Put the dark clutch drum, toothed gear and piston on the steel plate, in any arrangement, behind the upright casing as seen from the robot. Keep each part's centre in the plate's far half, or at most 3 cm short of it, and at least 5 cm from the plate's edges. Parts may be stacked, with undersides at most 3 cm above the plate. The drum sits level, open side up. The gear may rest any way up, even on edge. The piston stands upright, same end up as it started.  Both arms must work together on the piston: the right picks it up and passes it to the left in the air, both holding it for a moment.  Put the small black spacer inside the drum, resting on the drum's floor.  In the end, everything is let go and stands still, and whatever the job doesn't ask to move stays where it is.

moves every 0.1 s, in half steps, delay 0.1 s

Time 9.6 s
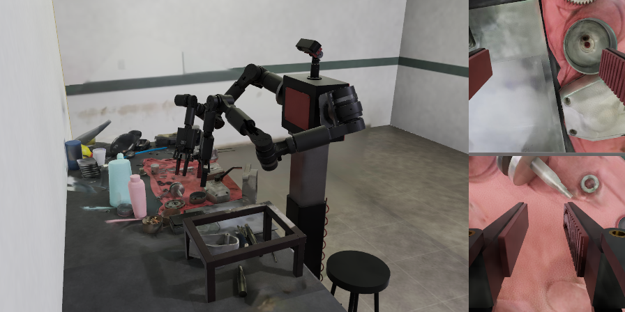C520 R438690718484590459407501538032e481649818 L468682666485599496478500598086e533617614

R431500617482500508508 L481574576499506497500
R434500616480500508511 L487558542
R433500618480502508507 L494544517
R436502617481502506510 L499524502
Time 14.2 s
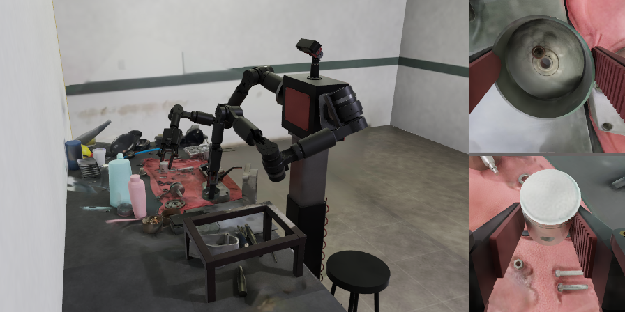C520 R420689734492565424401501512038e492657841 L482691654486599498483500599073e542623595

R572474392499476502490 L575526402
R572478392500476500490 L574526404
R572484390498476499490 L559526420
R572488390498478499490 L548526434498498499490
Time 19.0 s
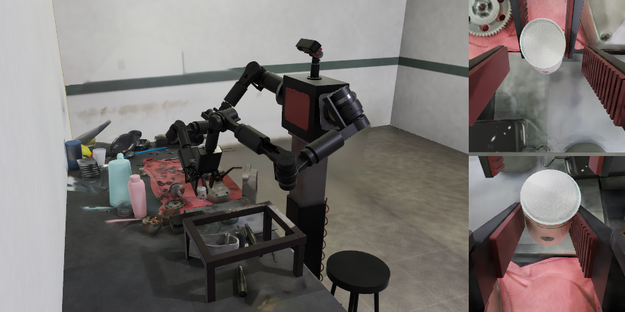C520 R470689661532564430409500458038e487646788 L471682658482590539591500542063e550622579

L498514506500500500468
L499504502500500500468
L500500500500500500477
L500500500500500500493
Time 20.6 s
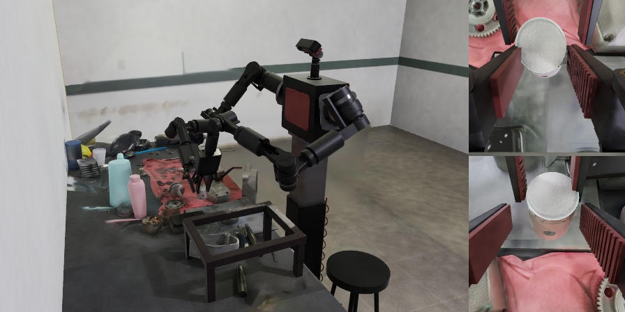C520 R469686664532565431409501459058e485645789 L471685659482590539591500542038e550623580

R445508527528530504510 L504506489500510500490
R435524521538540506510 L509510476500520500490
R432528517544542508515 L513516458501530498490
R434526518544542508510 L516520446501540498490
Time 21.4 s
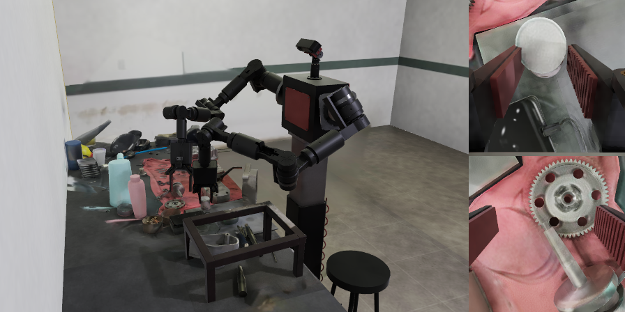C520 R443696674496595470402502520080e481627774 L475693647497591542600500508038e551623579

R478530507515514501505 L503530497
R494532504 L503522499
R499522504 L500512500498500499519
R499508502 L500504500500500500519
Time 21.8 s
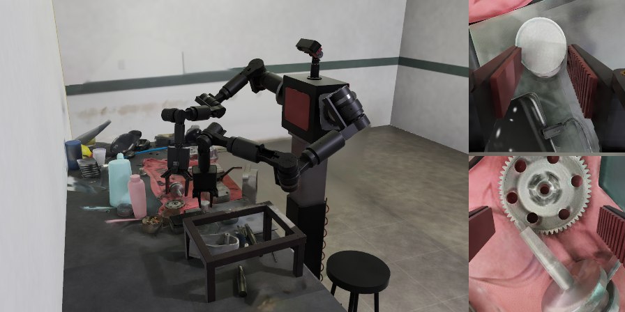C520 R440701675494597477403500526083e483621767 L475697647497591542600500508040e551624579

L500500500500500500516
L500500500500500500505
hold
hold
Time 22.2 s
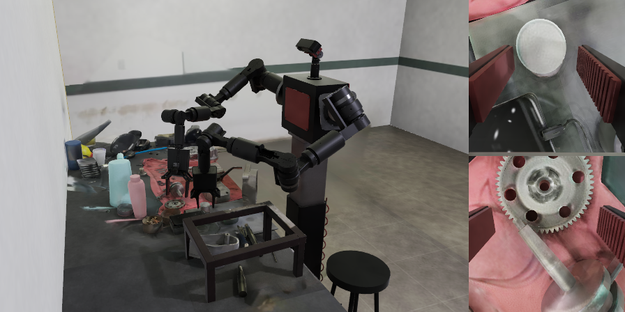C520 R440702676494597477403501526083e483622767 L475697647497591542600500508055e551623578

R501512503 L500480489
R502524505 L501458481
R502528505 L513440454500500500509
R504530506500498500500 L526428431499500502509
R501522498 L533422410499500502518
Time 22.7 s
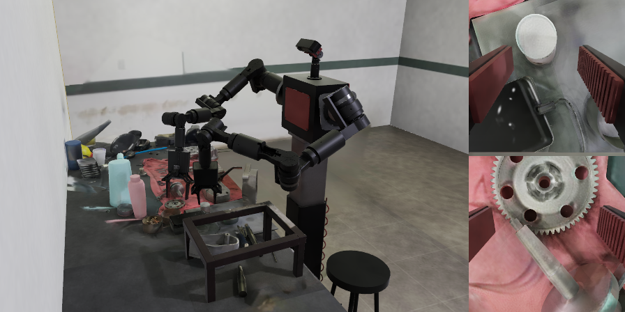C520 R440705676494597477403500526083e483623768 L477689641498591542600499507059e553621575

R499516491 L538420403500500500514
R497506484 L536426407500498500518
R496500482 L533434416500498500512
R498498489500500500489 L524452441500500500511
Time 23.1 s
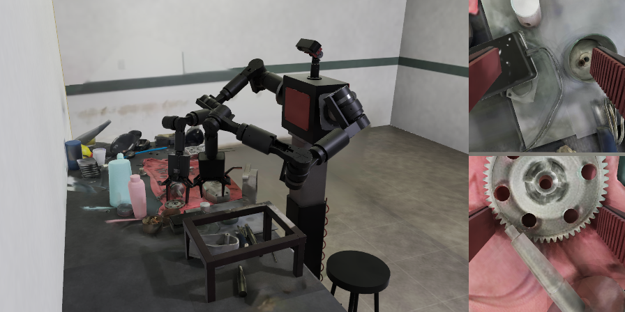C520 R440709674494597477403500525083e484621766 L485672621497590542600500507080e560614564

R500498496500500500489 L515468461500500500506
R500500500500500500490 L507484481
R500500500500500500490 L502496494
R500500500500500500490
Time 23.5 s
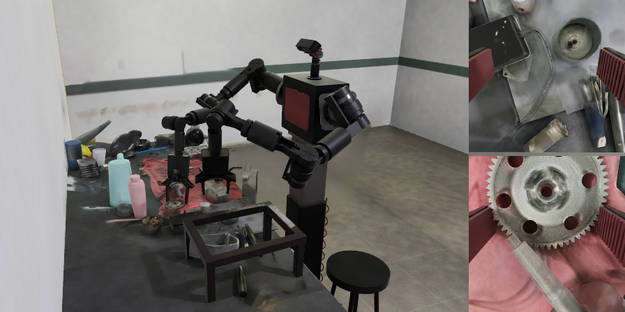C520 R440709673494597477403500525082e485620764 L488668616498591542600499507084e563611560

hold
R510496491
R521492482
R531492475
R534492472
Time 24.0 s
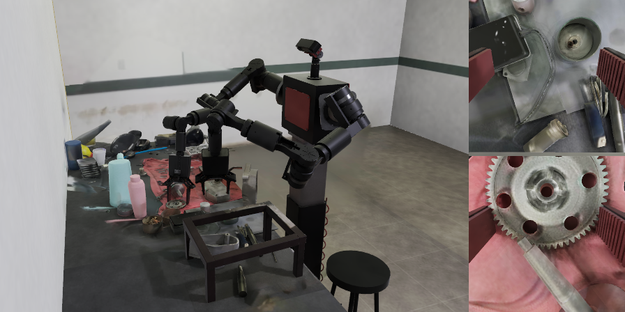C520 R443708672494597477403500525082e486619763 L488668616498591542600499507084e563611560

R533478474
R528464476
R543442482499486502490
R561426486499472502490
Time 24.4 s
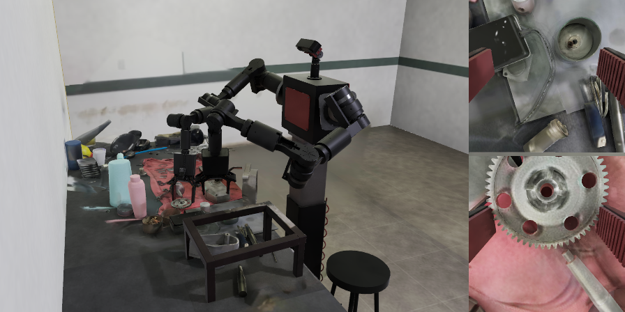C520 R450701667495597477402500522082e488618760 L488668616498591542600499507084e563611560

R584436486498460499490
R599452485498454499490
R613472484500446500490
R621490483500438500490
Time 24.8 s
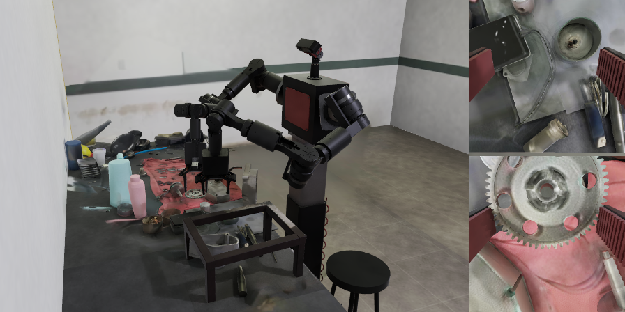C520 R466691664501597476400500493082e489620760 L488668616498591542600499507084e563611560

R614504485500440500490
R603514487500446500490
R571542492501468498490
R544566495501488498490
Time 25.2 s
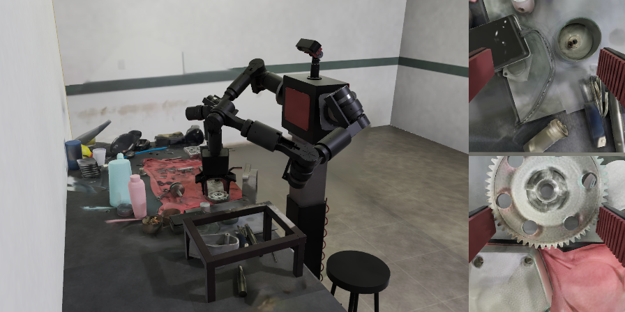C520 R488693661510597478411499454082e494621758 L488668616498591542600499507084e563611560

R520566499
R510556502e499514508
R502538501e495506509
R502526501
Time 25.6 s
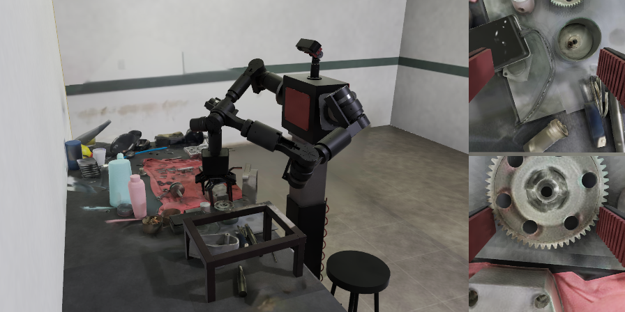C520 R492705661512597479413500451082e497624758 L488668616498591542600499507084e563611560

R500512500500500500514
R500504500
hold
hold
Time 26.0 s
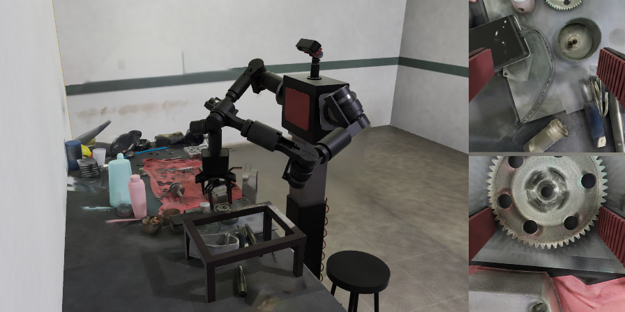C520 R492707661511597479413500451083e496625759 L488668616498591542600499507084e563611560

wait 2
R497492509
R491484518
R490456516
R491434512
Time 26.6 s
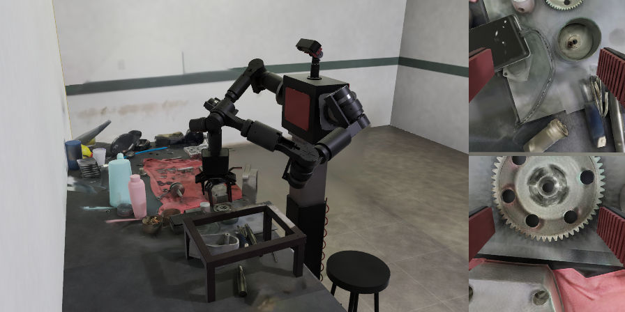C520 R491703664512597479413500451083e494624760 L488668616498591542600499507084e563611560

R492414510
R492406510
R493426506
R495450502
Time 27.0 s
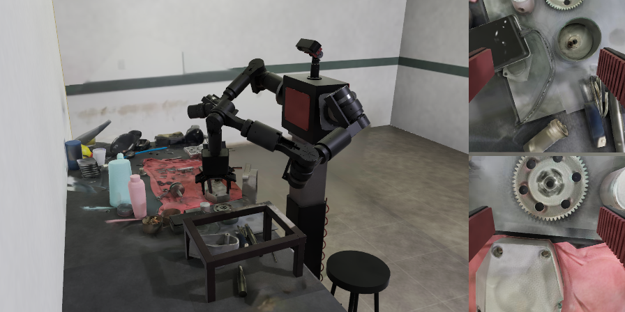C520 R490688665512597479413500451083e491621760 L488668616498591542600499507084e563611560

R497476501
R497492501
hold
hold
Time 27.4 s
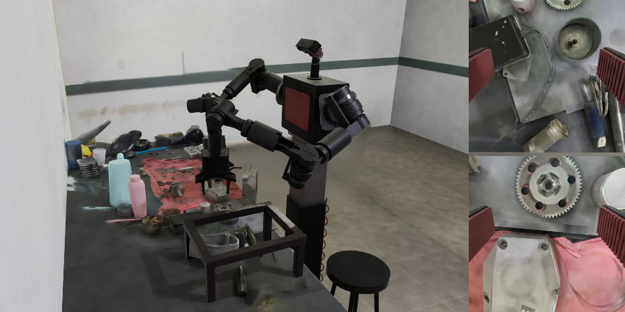C520 R490684665511597479413500451083e490619760 L488668616498591542600499507084e563611560

hold
hold
hold
hold
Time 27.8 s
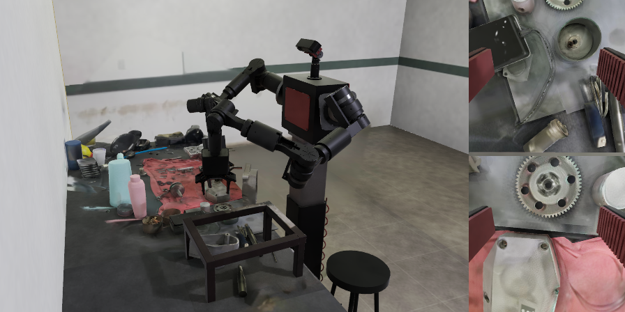C520 R490684666511597479413500451083e490619760 L488668616498591542600499507084e563611560

hold
hold
hold
hold
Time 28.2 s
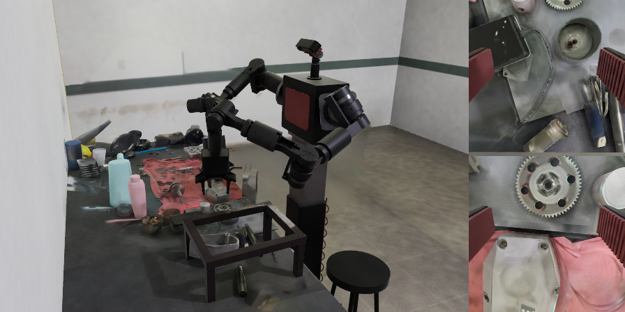C520 R490684666512597479413500451083e490619760 L488668616498591542600499507084e563611560

hold
hold
hold
hold
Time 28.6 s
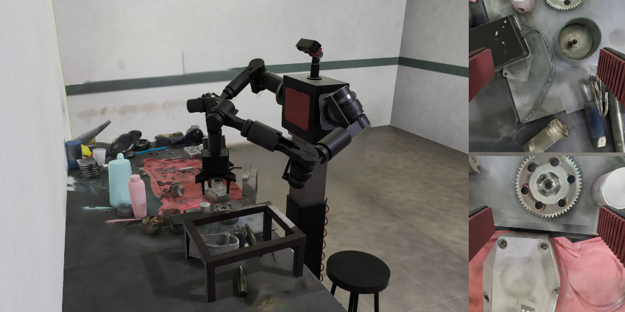C520 R490684666512597479413500451083e490619760 L488668616498591542600499507084e563611560

done
